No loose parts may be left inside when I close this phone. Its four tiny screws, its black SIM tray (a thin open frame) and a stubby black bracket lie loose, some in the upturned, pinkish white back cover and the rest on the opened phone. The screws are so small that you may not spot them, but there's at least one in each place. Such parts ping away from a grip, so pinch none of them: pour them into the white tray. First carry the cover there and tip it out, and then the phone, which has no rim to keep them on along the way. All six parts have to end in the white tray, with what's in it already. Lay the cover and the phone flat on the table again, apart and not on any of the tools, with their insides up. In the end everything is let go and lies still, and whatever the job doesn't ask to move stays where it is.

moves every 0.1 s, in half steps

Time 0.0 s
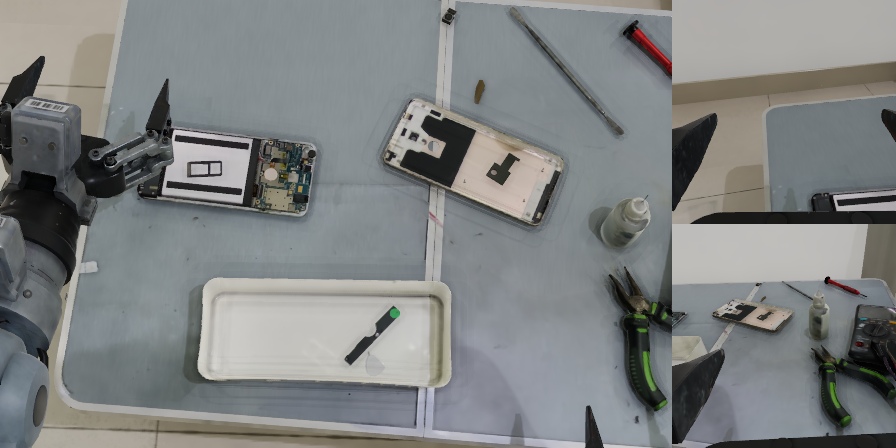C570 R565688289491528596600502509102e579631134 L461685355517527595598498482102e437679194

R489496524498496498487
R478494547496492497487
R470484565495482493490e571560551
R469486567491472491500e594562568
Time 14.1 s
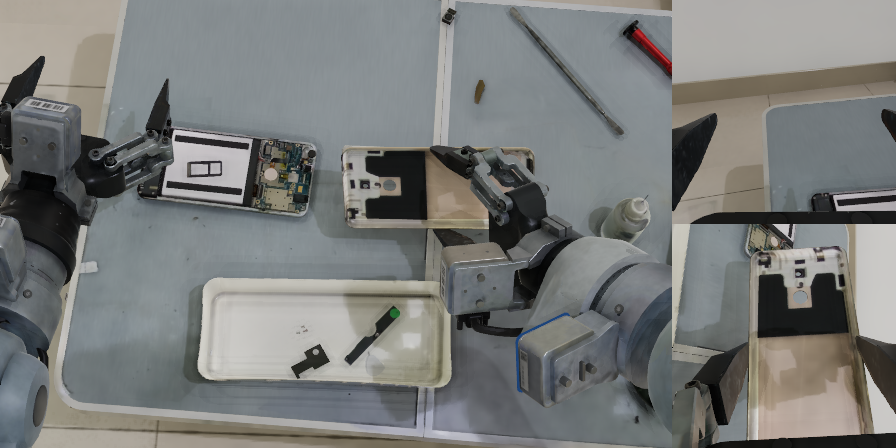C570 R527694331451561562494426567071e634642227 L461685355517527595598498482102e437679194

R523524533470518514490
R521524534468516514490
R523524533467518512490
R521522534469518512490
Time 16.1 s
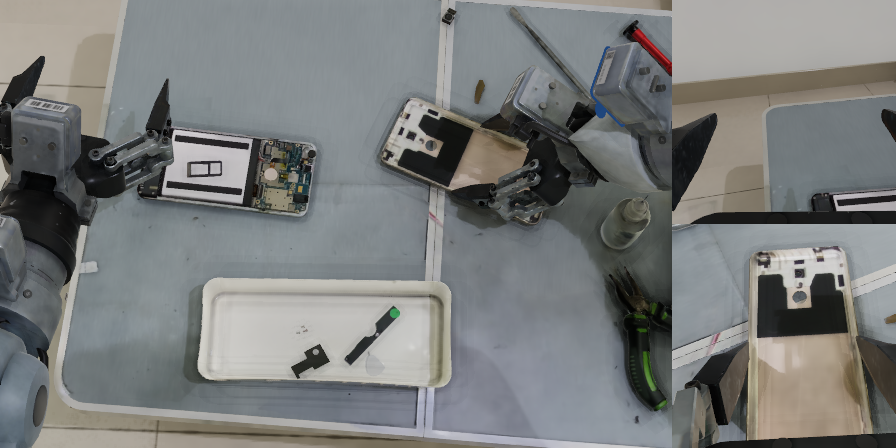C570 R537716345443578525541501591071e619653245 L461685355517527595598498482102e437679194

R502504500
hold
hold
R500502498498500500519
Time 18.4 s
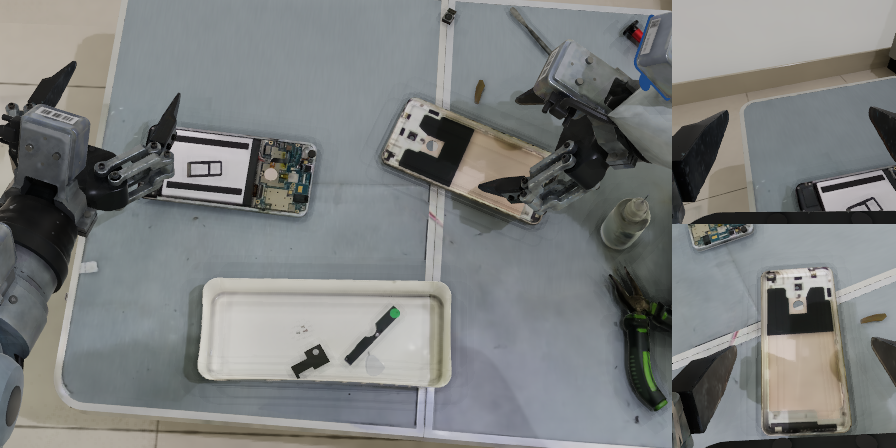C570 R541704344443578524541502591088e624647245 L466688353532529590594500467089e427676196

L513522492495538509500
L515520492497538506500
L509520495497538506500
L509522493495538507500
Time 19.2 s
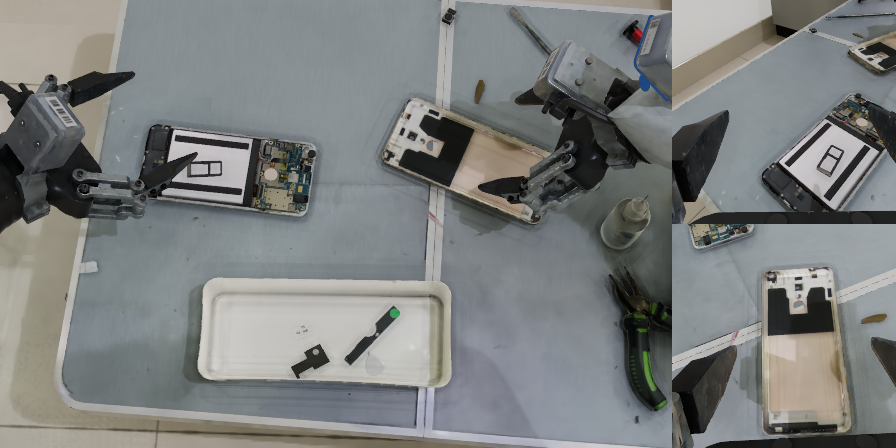C570 R541704344443578524541502591088e624647244 L473696348573538557560503420089e401665217

L510522497495538507500
L512522496495538507500
L510524499495536507500
L510522499497536506500
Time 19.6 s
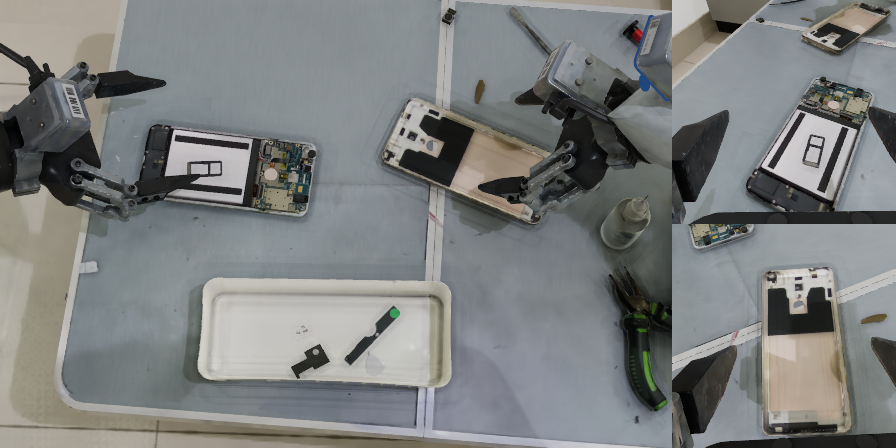C570 R541704344443578524541502591088e624647244 L477699346585543532535503406089e399661233

L508524497497538506500
L510524497495538507500
L510522499495538507500
L512522500495538507500e519464598
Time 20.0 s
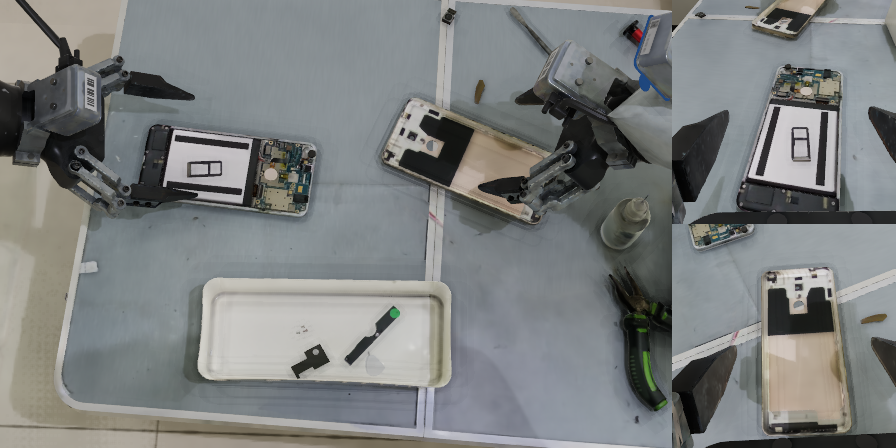C570 R541704344443578524541502591088e624647244 L479703343588546509509501400089e403659248

L508524503497526506500e510464573
L502526502497514504500
L503522496496508503500
L506516497498508502500e499482522
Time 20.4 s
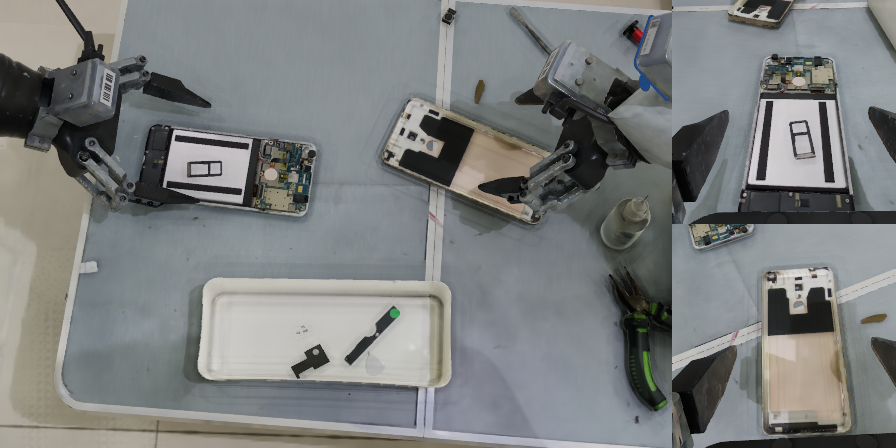C570 R541704344443578524541502591088e624647244 L481708343587549495495499400089e405654259

L506514497500508502500e495476525
L500518498498508502500
L501518496498508502500
L504512499
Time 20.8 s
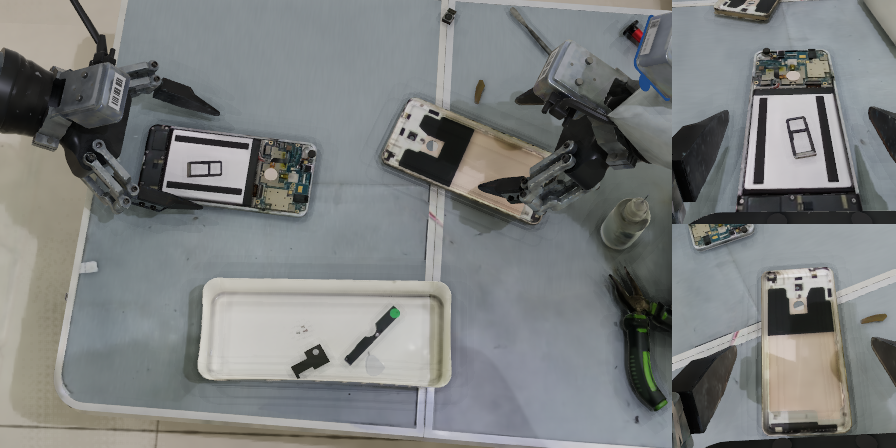C570 R541704344443578524541502591088e624647244 L482710343586550490489499401089e406651264

L502506500e491484509
Le489484506
L494504499
hold
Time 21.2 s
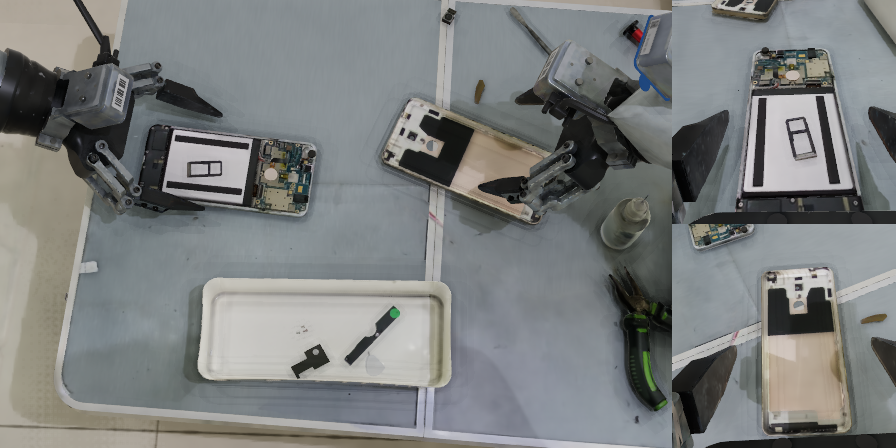C570 R541704344443578524541502591088e624647244 L482711343586550490489499401089e405649265

hold
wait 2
L504506499
L506512499
L508516499
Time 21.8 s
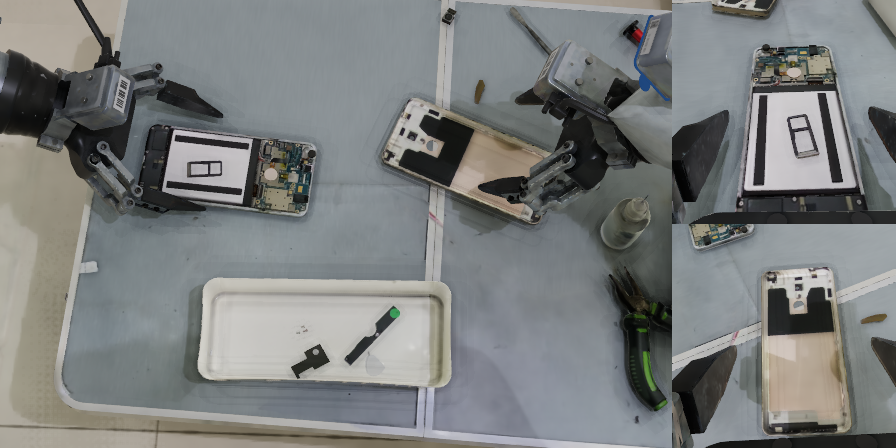C570 R541704344443578524541502591088e624647244 L482712343586550490489499401089e405649265

L508518499e495488507
L506518499498498500500e491484509
L502518498
L502512498
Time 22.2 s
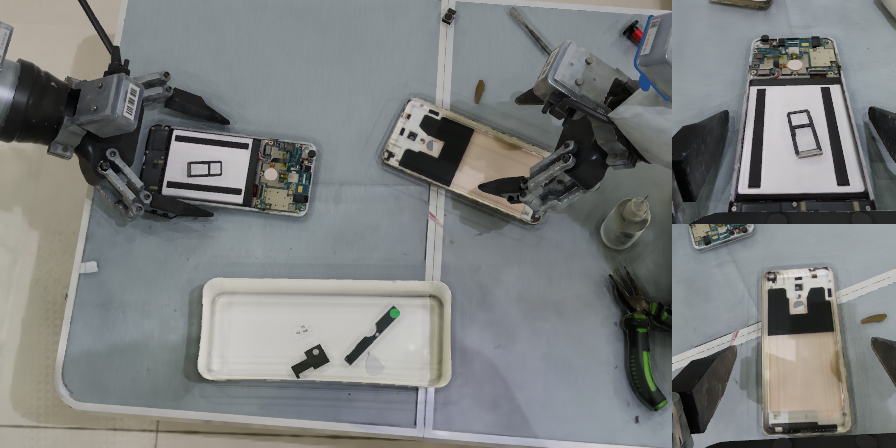C570 R541704344443578524541502591088e624647244 L483715343586550490490498401089e405648266

L502504500
Le494492503
hold
hold
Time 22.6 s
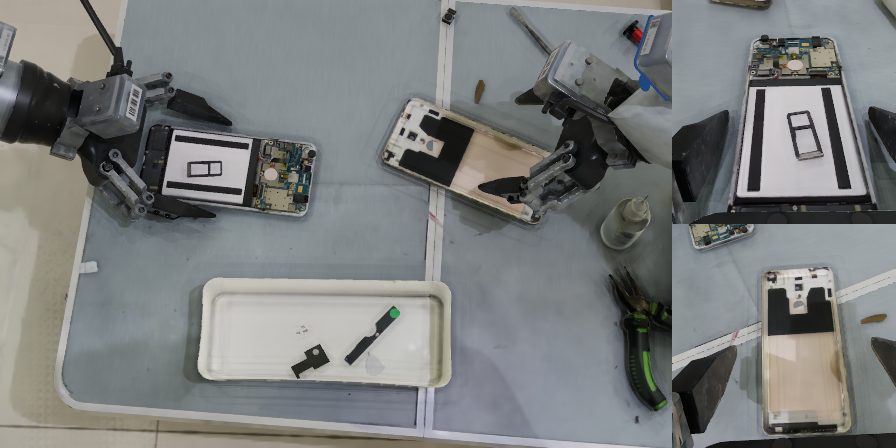C570 R541704344443578524541502591088e624647244 L484715343586550490490498401089e405647267

hold
hold
hold
L500500500500500500464
L500500500500500500464
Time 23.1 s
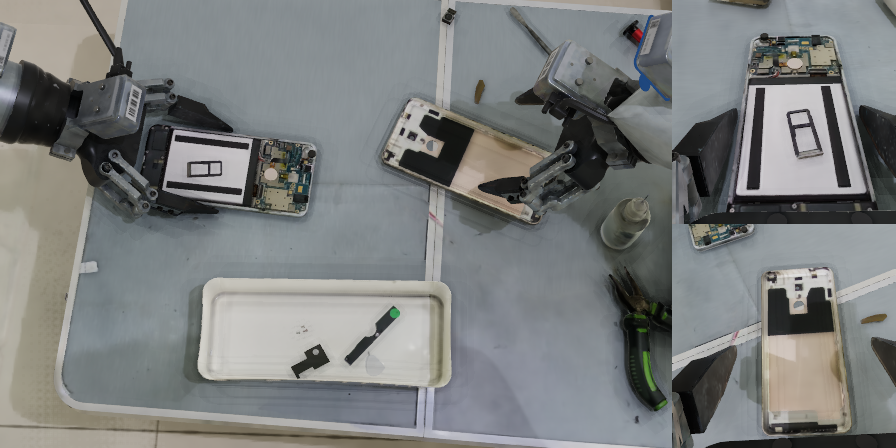C570 R541704344443578524541502591088e624647244 L484715343586550490490498401075e405647267

L500500500500500500475
L500500500500500500482
L500500500500500500482
L500500500500500500482
L500494500
L500486500
L502474498
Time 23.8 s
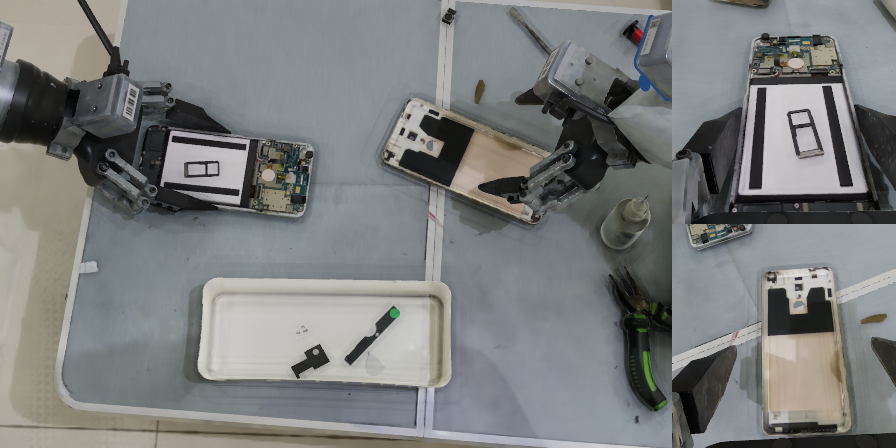C570 R541704344443578524541502591088e624647244 L483714342586550490490498401072e403646266

L505464495
L507456489e466470490
L506452485e460466487
L503462477
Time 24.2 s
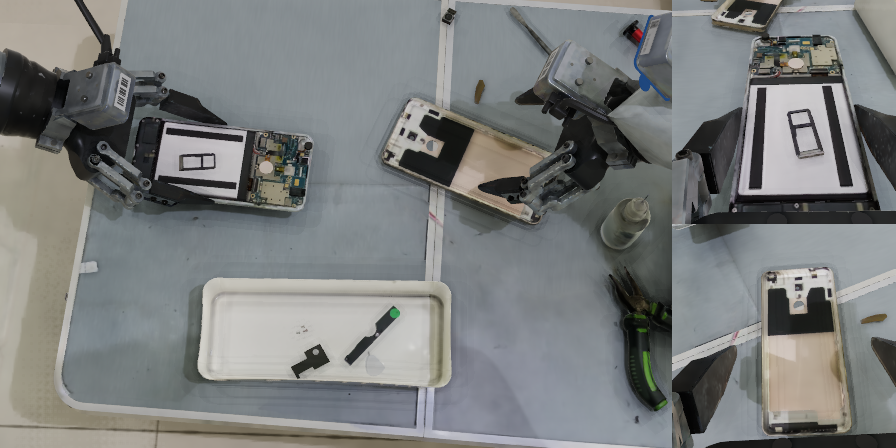C570 R541704344443578524541502591088e624647244 L483706340586550491490498400072e398642264

L509466477
L509474481
L508480483
L505488491e487486496
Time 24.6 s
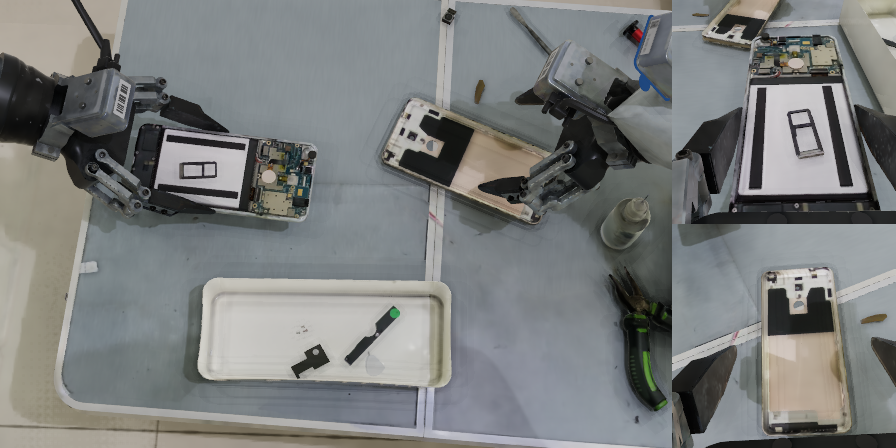C570 R541704344443578524541502591088e624647244 L484702337586550490490498401072e394639262

L504494497e492488501
hold
L502496500
L502496502
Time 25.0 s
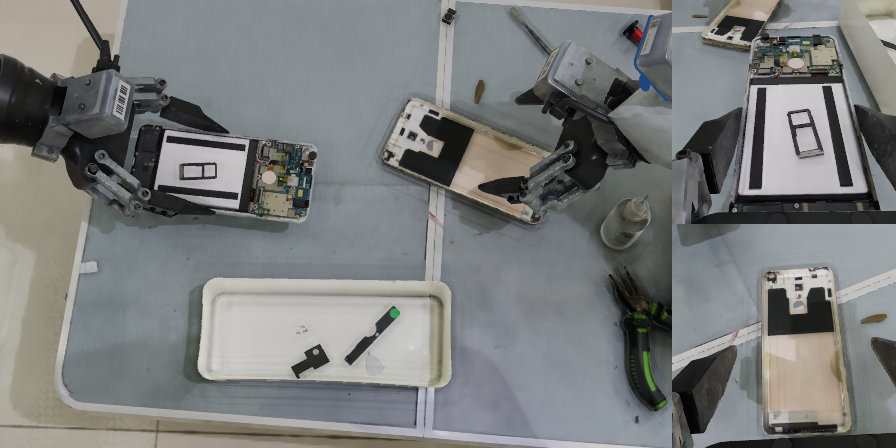C570 R541704344443578524541502591088e624647244 L484702337586550490490498401072e393638262

L502496502
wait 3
L501498494502502500490
L502498488500506500490
L501502480500510500490
L501504478500512502490
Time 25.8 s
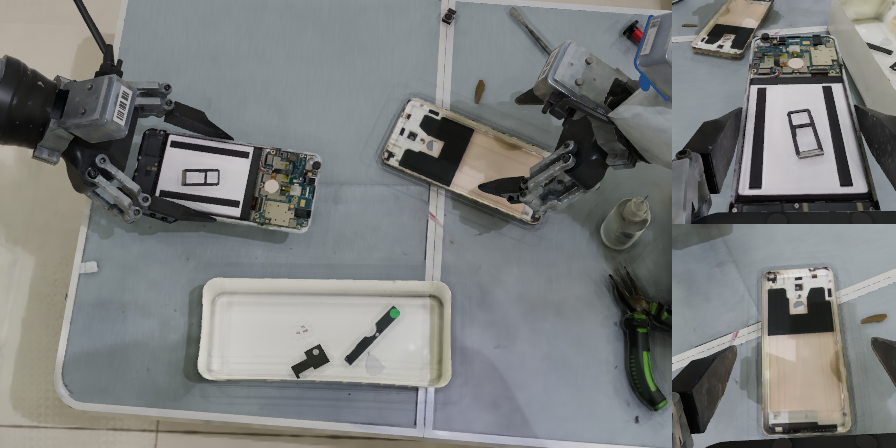C570 R541704344443578524541502591088e624647244 L485701334586550486485499401072e394638263

L502504469500516502490e502486514
L503502465500518500490e502482518
L501504462498520502490
L501506460498522502490
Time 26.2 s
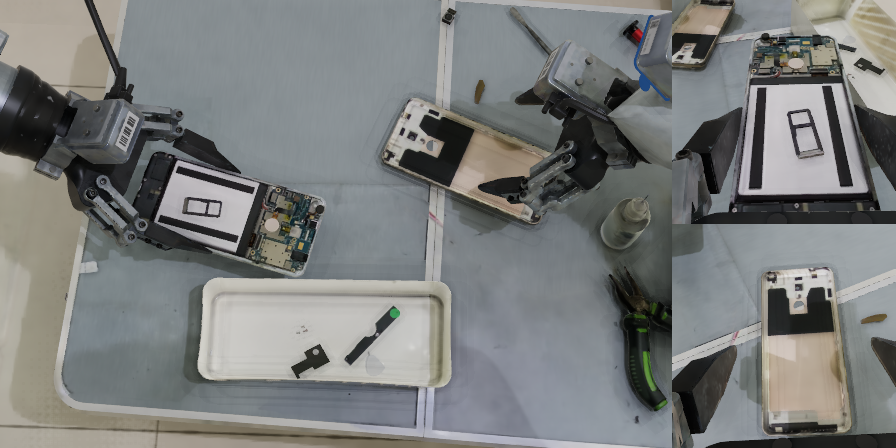C570 R541704344443578524541502591088e624647244 L486701326583550474471498404072e394636265

L503502459500522500490
L503504459500522500490
L501500460500522502490e501476520
L505496459501520504490e499466522
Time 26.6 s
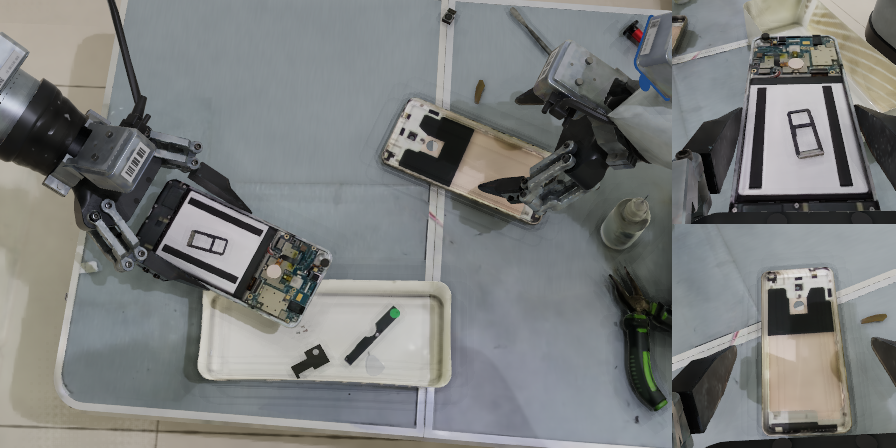C570 R541704344443578524541502591088e624647244 L487701318578550461456499410072e396634268

L498490470504516512490
L499482478508512515490
L501478490511506519490
L503480494511502519490e478448505
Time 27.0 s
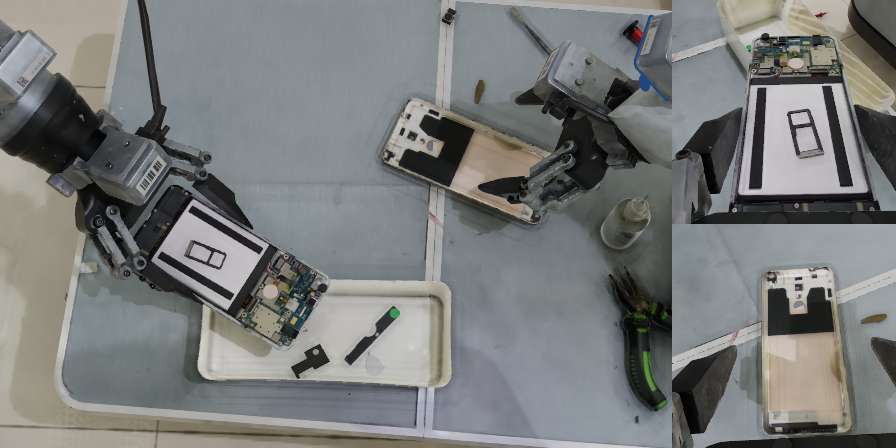C570 R541704344443578524541502591088e624647244 L487698315569560460451498413072e393627269

L503484496513502518490e481444507
L499486494513502520490
L501484494511502521490
L503484494511502521490
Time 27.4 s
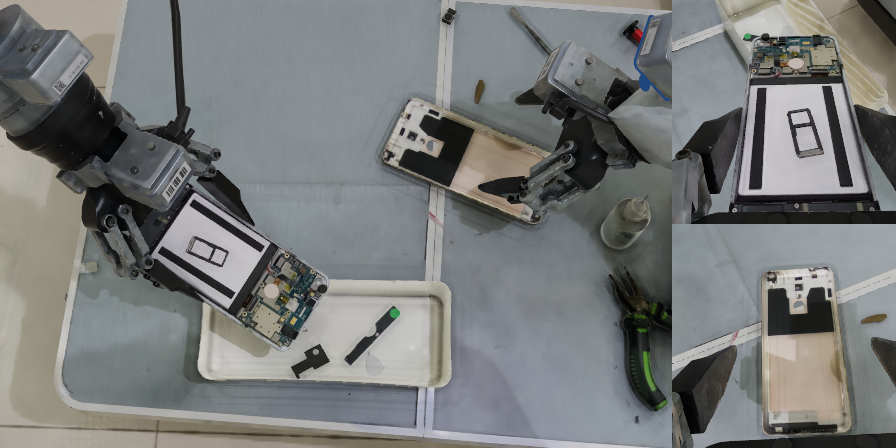C570 R541704344443578524541502591088e624647244 L487695314559573465451498413072e390618270

L505484495513502518490
L505484493513502518490e495458507
L505486493513500518490e497456510
L503486494513502520490
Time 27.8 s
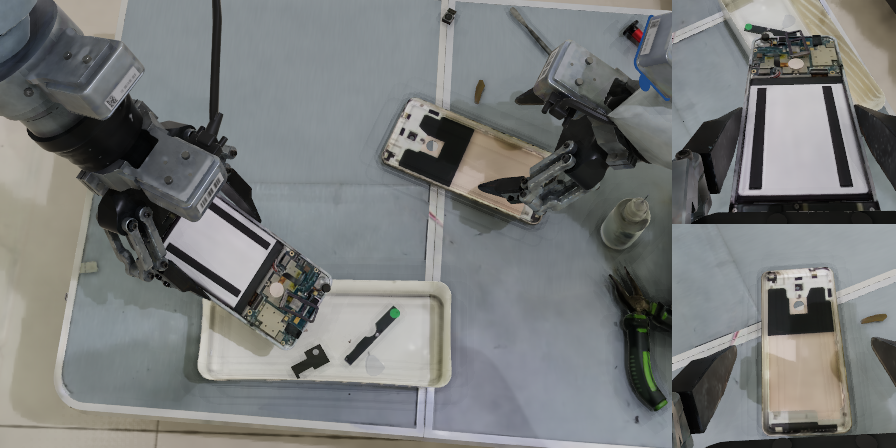C570 R541704344443578524541502591088e624647244 L488692314548583472452499412072e390612272

L503488494511502521490
L507488495511502519490
L509490493511502519490
L509492491513502520490e513464520
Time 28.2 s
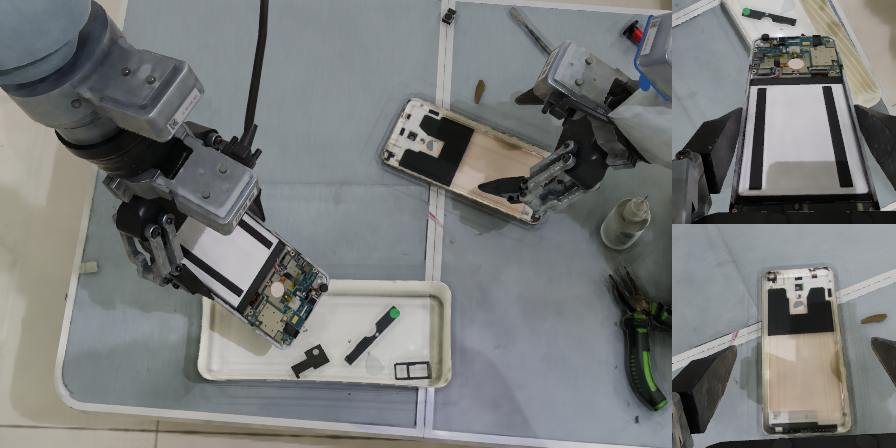C570 R541704344443578524541502591088e624647244 L489690313535591479452499412072e392607275

L509490491513502520490e517460524
L507490493513502520490
L507492495511502521490
L509492493511502519490
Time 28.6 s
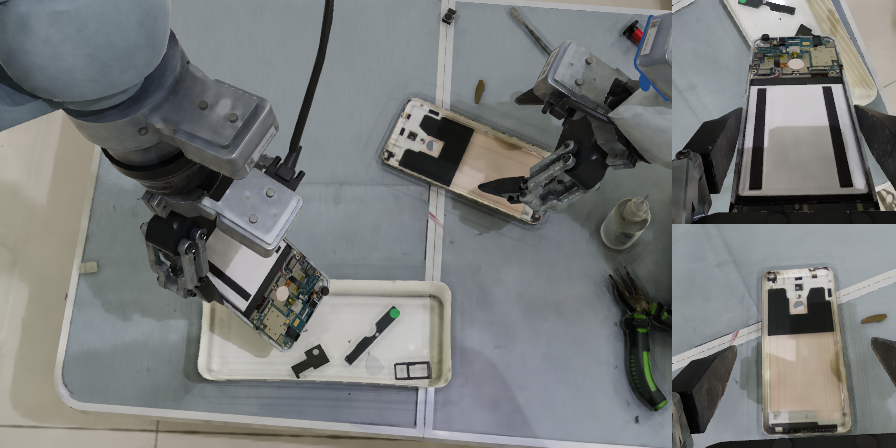C570 R541704344443578524541502591088e624647244 L491688312521597487452499412072e396601280

L505494495508502511490e517468518
L501498496e507476507
L496502503
L498502502
